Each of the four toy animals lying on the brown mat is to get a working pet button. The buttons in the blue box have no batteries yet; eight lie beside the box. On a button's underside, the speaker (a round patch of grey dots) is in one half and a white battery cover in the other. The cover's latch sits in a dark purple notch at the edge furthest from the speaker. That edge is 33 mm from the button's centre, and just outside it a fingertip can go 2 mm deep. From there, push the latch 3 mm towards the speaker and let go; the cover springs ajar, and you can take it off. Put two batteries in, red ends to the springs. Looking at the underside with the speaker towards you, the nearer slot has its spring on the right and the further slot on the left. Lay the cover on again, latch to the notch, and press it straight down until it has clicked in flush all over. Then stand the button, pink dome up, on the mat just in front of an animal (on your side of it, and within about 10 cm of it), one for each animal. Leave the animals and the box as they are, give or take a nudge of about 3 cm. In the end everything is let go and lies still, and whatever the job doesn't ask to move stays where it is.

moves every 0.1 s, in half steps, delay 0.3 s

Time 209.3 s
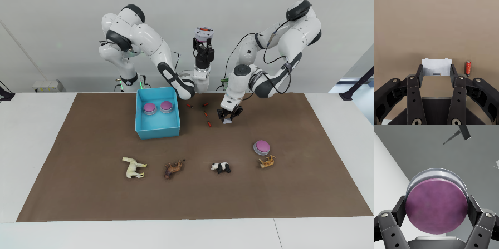C554 R520599448494400496553500415079e430604461 L560699405501600499401501483049e646602482

L489322554502522506490
L491322554502522506490
L491320554504522506490
L493320554504520506490
L493318554502520506490
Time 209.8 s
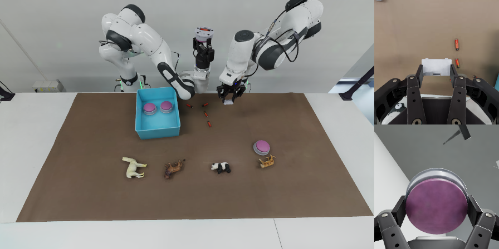C554 R520599448494400496553500415079e430604461 L556669412503600499400502493049e646598489

L491318552502522506490
L489318552502522504490
L489318550502522502490
L487318548502520500490
L485316546502520498490
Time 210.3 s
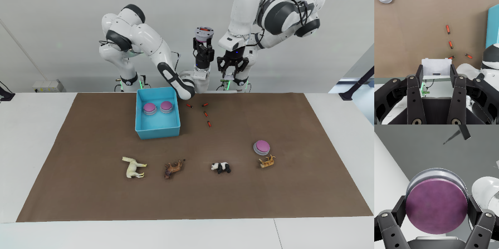C554 R520599448494400496553501415079e430604461 L551634423500600499400500506049e643595491

L475320552500518498490
L465324557500518496490
L439356571498518496490
L416388582498518496490
L410432580498512496490
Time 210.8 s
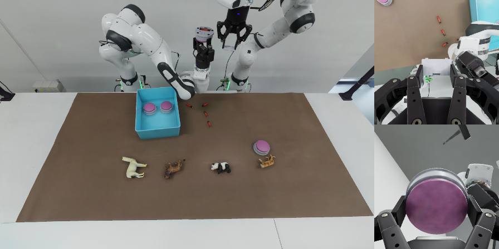C554 R520599448494400496553501415079e430604461 L545603434498600500402498518049e631590491

L417462572500508496490
L437486557
L455498545
L475508528
L490516516
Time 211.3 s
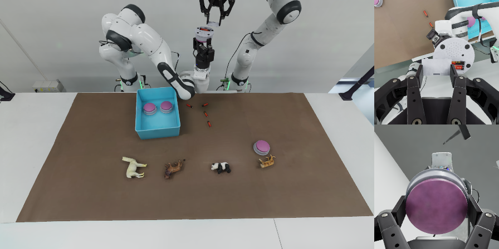C554 R520599448494400496553501415079e430604461 L528592449500600498404500527049e615584494

L502522506502498506490
L510528502504498506490
L518520500504500506490
L524510498504500506490
L526500499504500508490
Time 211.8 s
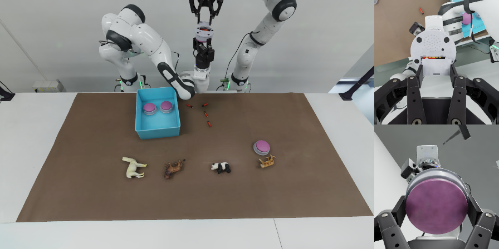C554 R520599448494400496553501415079e430604461 L520595454502600498404503527049e610583496

L524496498504498508490e540510485
L524496498502498508490
L522496498502498508490
L520496498502500506490
L516498496
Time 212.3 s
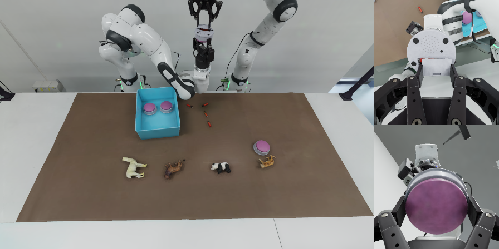C554 R520599448494400496553501415079e430604461 L520597454503600498404503527049e612583496

L510500494
L502502494
L496502496
L494500498
L496498498
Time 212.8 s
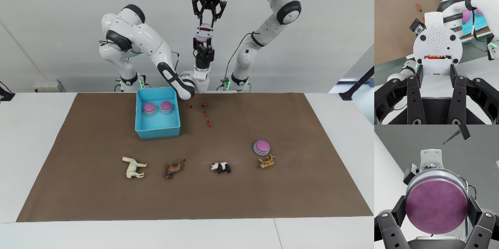C554 R520599448494400496553501415079e430604461 L523597454499600501404498527049e616584494

L496496498
L496496498
L496496498
L498496496
L498496496
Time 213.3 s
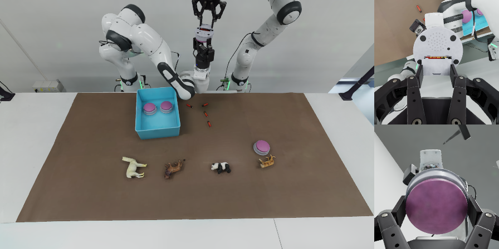C554 R520599448494400496553501415079e430604461 L523597454499600500404499527049e617584494

L498496496
L500496496
L500498496
L502500496
L504500498
L504500500
L504500502
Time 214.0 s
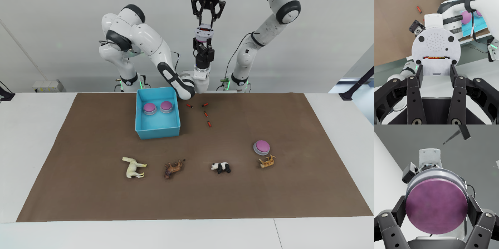C554 R520599448494400496553501415079e430604461 L522597454499600499404500526049e616584494

hold
hold
hold
hold
L498504502
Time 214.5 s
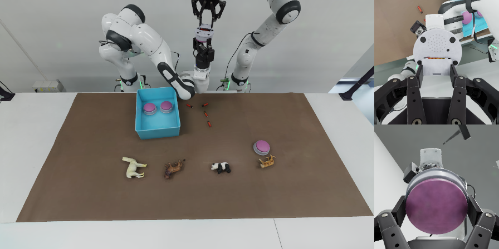C554 R520599448494400496553501415079e430604461 L522597454500600499403500526049e615584494

L498506502
L498510502
L496512502
L496512502
L496512502
L498512502
L498510502
L498508500
L498506500
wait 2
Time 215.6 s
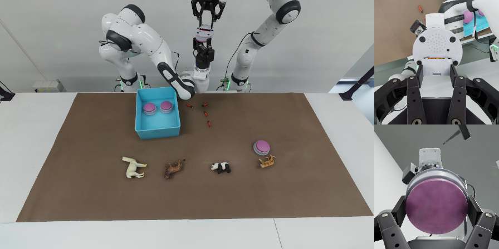C554 R520599448494400496553501415079e430604461 L522598454501600499404501527049e615584494

hold
hold
hold
hold
hold
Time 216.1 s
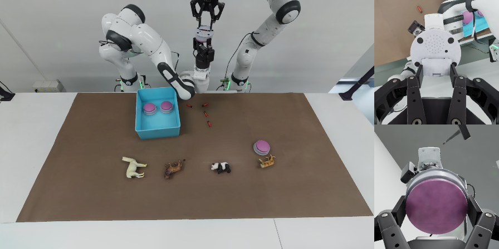C554 R520599448494400496553501415079e430604461 L521598454500600499404501527049e615584494

hold
hold
hold
hold
hold
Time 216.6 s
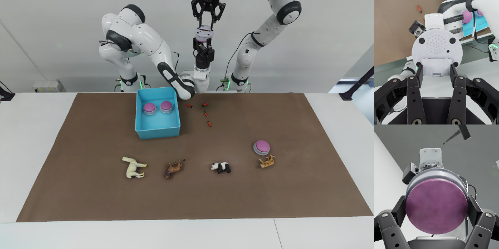C554 R520599448494400496553501415079e430604461 L522598454500600500404500527049e616584494

L498498502498500500514
L498498502500500500510
L500498500500500500510
L500500500
hold
hold
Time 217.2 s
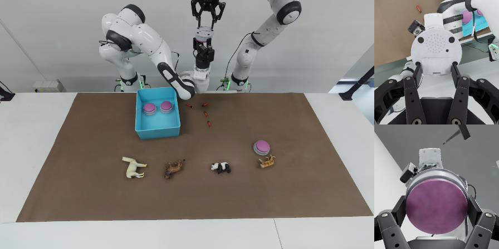C554 R520599448494400496553501415079e430604461 L522598454499600500404500527060e616584494

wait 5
L498488492
L498476486
L496478486
L496480488
L496486490500500496460
L496490494500500496460
L496492494500502494460
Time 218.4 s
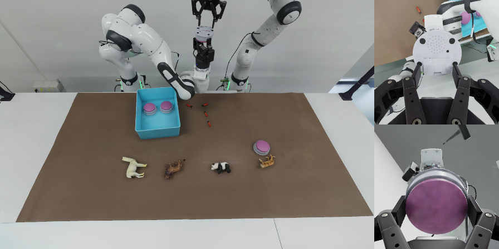C554 R520599448494400496553501415079e430604461 L522597453498600499404498526059e616584494

L496494496500502494472
L496494496500502496488
L496494500500502498495
L498496502
hold
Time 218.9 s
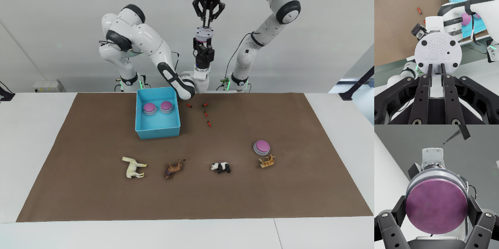C554 R520599448494400496553501415079e430604461 L522596452499600499403499526015e615584494

hold
hold
hold
hold
hold
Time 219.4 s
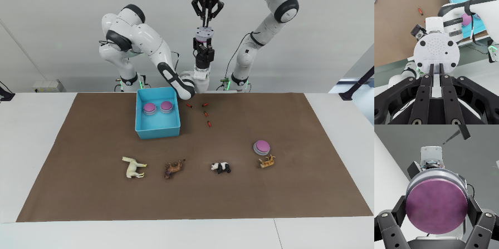C554 R520599448494400496553501415079e430604461 L521595452500600499404500527012e613583495

L502508502
L502514502
L502518504
L502522504
L500524504
L498526502
L496532504
L498536506
L500542508
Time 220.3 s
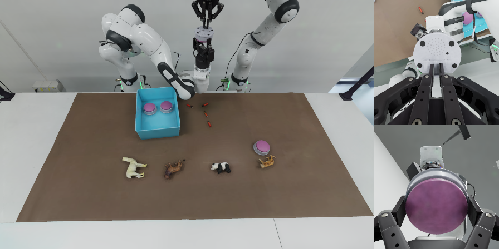C554 R520599448494400496553501415079e430604461 L522597452501600499404501527012e613583495

R498496502 L500550510
R498492504 L500544512
R498490504 L502538510
R496488504 L502534510
R496488504 L502534510496496496500
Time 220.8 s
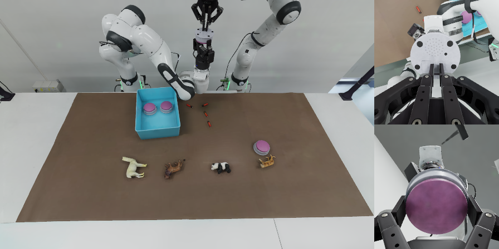C554 R521601447495400495553502415079e431604461 L521600452499600501404499528012e616584493

R496488502 L502534508496496496500
R496488502 L502534508496496496500
R496488502 L502508506496496496500
R496488502 L502480504496496496500
R496488502 L516448498496496496500
R498494504 L530422493496496494500
R500506502 L565436475496496494500
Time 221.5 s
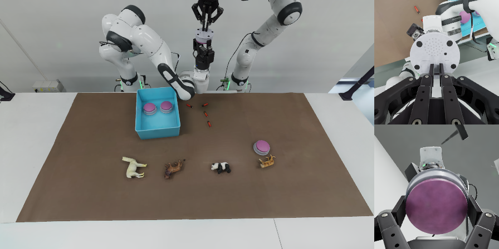C554 R521600447495400495553502415079e431604461 L521599452497600501404497528012e617584493

R504518502 L591456462496498496500
R506524500504498506490 L603480456496498498500
R506524500504498506490 L609496450494498498500
R504522498 L601502458494498500500
R504516496 L591504468494500500500e572526483
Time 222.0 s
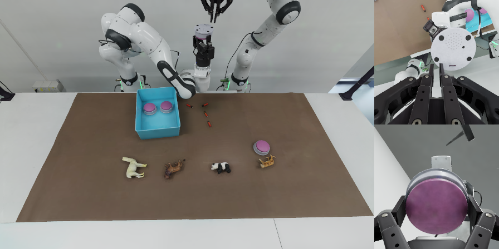C554 R520596448492400498553498415079e430603462 L531590451499600502404499528012e616584493

R504510496 L574508478492500500500e564524485
R504504496 L562510481492500500500
R504502498 L540510489492500498500
L526510493492500498500
L514508494490500498500
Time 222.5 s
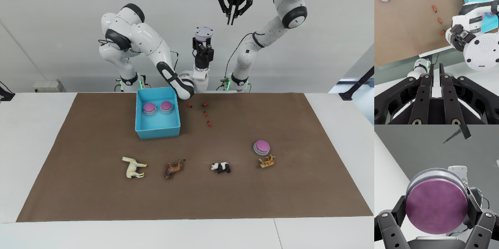C554 R520599448495400496553501415079e430603462 L547588444499600503404498526012e624587491

L510508496490500496500
L508506496490500498500
L510504494490498498500
L508504496492498500500
R500496498 L506504496
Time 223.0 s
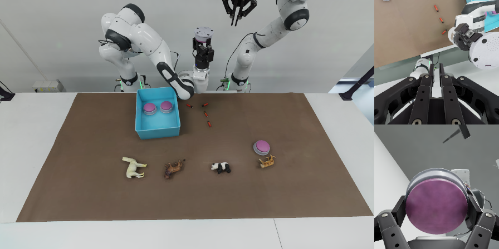C554 R520600448495400496553501415079e430603462 L550589443499600503404498527012e627588490

R500496498 L504504496
L500502496
L496502498
L496500500
L496498500
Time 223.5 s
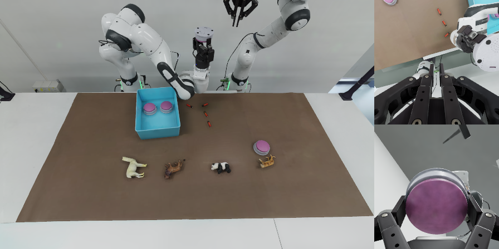C554 R520599448495400496553501415079e430603462 L552590443500600499404500527012e629589490

L496498502
L496498500
hold
hold
R502484508488500508490
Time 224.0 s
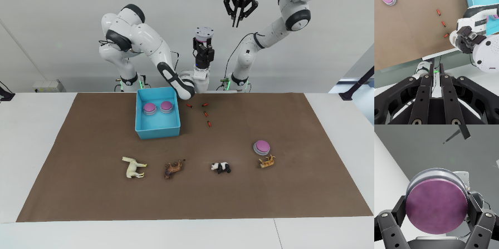C554 R520599448495400496553501415079e430603462 L551590443499600499404499526012e630589490

R506468516476500516490
R511464532453502529490
R513460546435502541490
R511472554423504548490
R507484558417506552490
R503504552417508552490
R499520546419508552490
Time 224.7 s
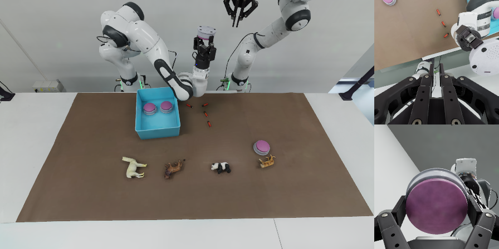C554 R524597451508402519555489417079e427599465 L551590443499600499404499526012e630589490

R491538532421508550490
R486550520423508548490
R476564504423506548490
R468572491423506548490
R456582475425506548490
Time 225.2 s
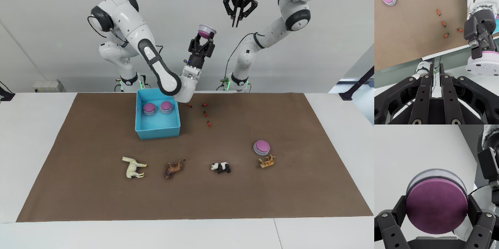C554 R525602457534427559561469427079e419591473 L551590443499600499404500526012e630589490

R449586463425506546490
R439592449425504546490
R431594437425504546490
R424598422425504546490
R416598412427502547490
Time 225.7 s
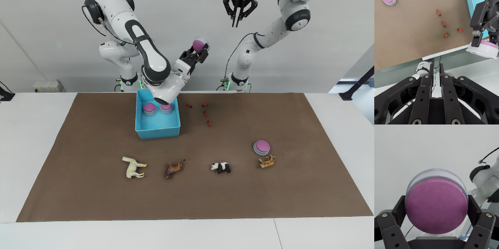C554 R519618452551476583571458444079e413587477 L551590443499600499404499526012e630589490

R408596402429502545490
R404592398431502543490
R400586392433500541490
R396582392435498539490
R392576388437498537490
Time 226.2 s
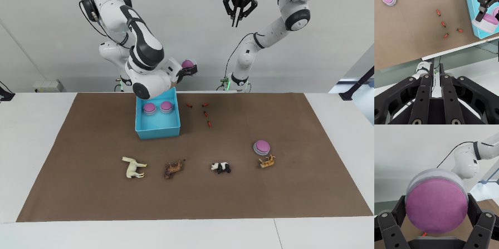C554 R503642433550538578585463464079e410586478 L551590442499600499403499526012e629589490

R390572386439498537490
R388566386439498537490
R386560386441496537490
R384554386443496537490
R382550386445496537490
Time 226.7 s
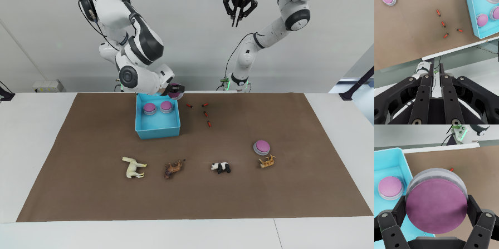C554 R487658411536574557593474475079e410586478 L551590442499600499403499526012e629589490

R382550388449496535490
R380554390453496533490
R382564396461496527490
R384574398470496523490
R392600408482496516490
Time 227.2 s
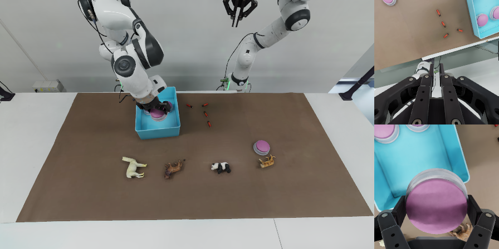C554 R465670382513597521598491481079e409587477 L551590443499600499403499526012e629589490

R400620414492494510490
R417636434498494504490
R431642451502494504490
R453626471502494502490
R466608487502494502490
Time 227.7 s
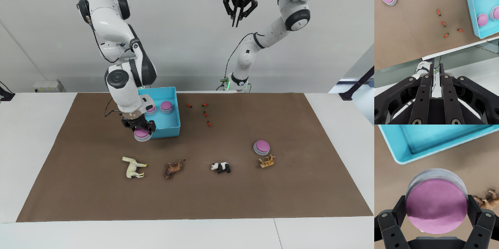C554 R449684365504600507598498481079e409589472 L551590443499600499403500526012e629589490

R478584500500492502490
R480566508500492502490e482510482
R480550514500494504490e478506488
R482542516
R484526514
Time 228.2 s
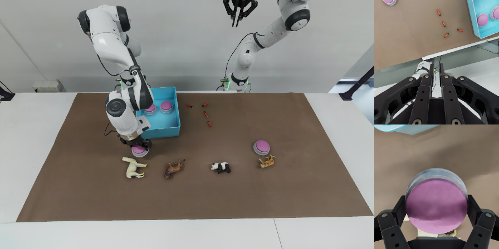C554 R444707357504600508598498481079e409597460 L551590443499600499403500526012e629589490

R486514514
R488506514
R488502516
R488500516
R488500514
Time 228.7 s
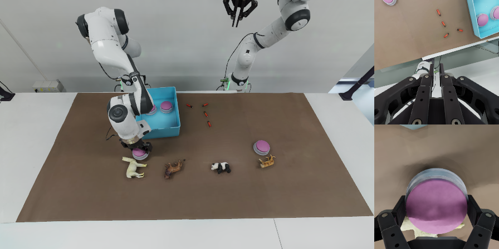C554 R443714357503600508599498483079e408599458 L551590443499600499403500526012e629589490

R490498512
R492494510
R496492508
R498490508
R500492506
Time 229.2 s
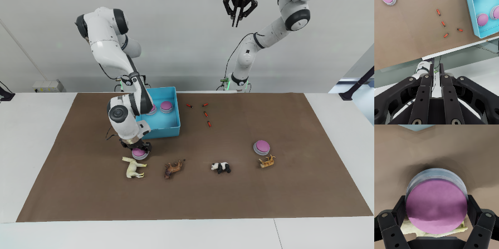C554 R442715358502600508599499483079e407598458 L551590443499600499404499526012e629589490

R500496504
hold
hold
R500504496
R500504496
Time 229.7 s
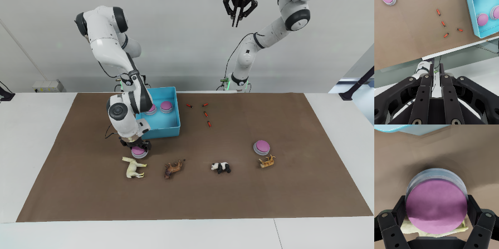C554 R441713359502600508599499483079e407597459 L551590443499600499404499526012e629589490

R500502496
R500502496
R500502496
R500502496
R500502496
R500502496
R500502496
R500502496
R500502496
R500502496 L498502500e496500498
R500502496 L488510496502498498500e492500494
R500502496 L472524491506496498500e484500486
R502502496 L450540485508492496500e474500475
R502502496 L424558482512486496500e463500465
R502502496 L402576482512480494500e453500459
R502502496 L386592484514476492500e443502455
R502500496 L376608487514474488500e435502455
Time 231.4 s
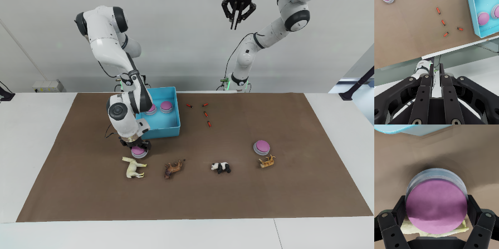C554 R441714360502600508599499483079e407597459 L549593441500600502403500525012e627589488

L368620493514470486500e429504455
L364632501514466484500e421504458
L364642509512462482500e417506464
L366650515510458480500e413506472
L372656521506454478500e408504480
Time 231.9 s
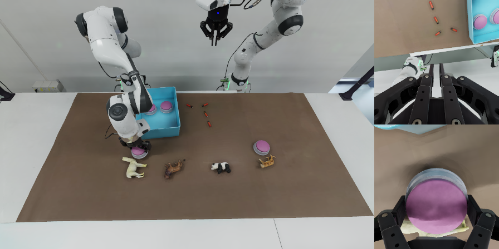C554 R441714359502600508599499483079e407598459 L529610437505599513401503511012e617589480

L379658528502452476500e406504490
L387658532497448474500e406502500
L397654534493446472500e406500512
L409648534487444474500e407498524
L421638532482442476500e415494534
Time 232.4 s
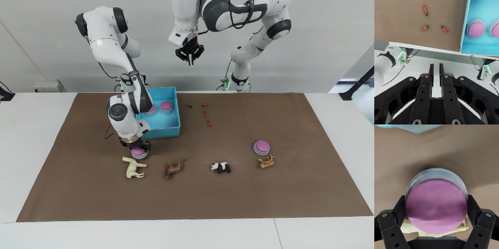C554 R441714359502600508599499483079e407598459 L503640440512596524403517482012e599591475

L433628527478440478500e423492544
L444614521476440482500e431490553
L452600517474440483500e441488557
L460586513472440487500e451486561
L466572509472440491500e461484563
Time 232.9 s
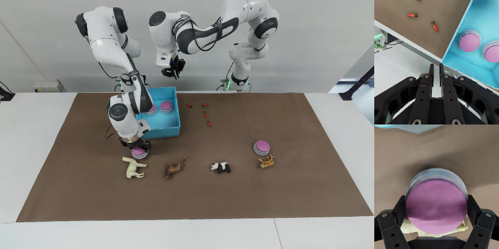C554 R441714359502600508599499483079e407598459 L487662444517596523417526451012e585592476

L470560505472442495500e471482563
L476548504474444499500e479482562
L480538504476446502500e487482558
L484530504480448504500e493484554
L486524504482452506500e499484548
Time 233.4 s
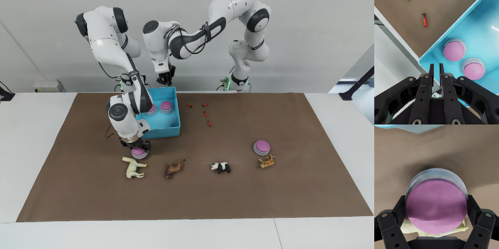C554 R441714359502600508599499483079e407598459 L476674442513598513445517418012e575591485

L490522504486456508500e503486542
L492522506488460508500e505486536
L496524510490464506500e505488532
L498526512494470504500e505490526
L500530516496478502500e506492522
